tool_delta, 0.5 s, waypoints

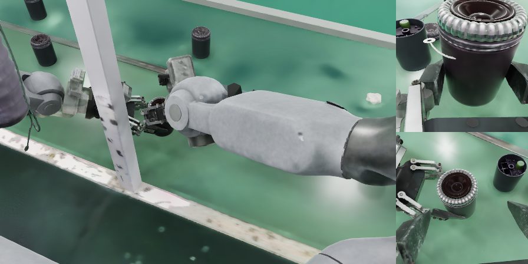R -64 632 607, -22 72 66, 95 0 32, 87. L -87 715 649, 94 35 3, 3 0 -100, 61. Camera 790, 0 76 65, 100 0 0

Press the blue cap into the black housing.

R511525455500502500501 L476493448509500496487
